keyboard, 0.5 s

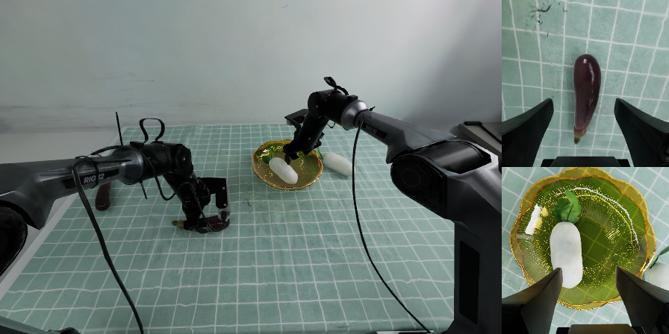R 143 436 479, -12 96 24, 84 -3 55, 69. L -139 471 279, 9 100 1, 13 0 -99, 81. Camera 539, -1 71 70, 100 2 0

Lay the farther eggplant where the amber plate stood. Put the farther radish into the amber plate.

R> d60 r3 w12 i1 L> d3 f17 s2
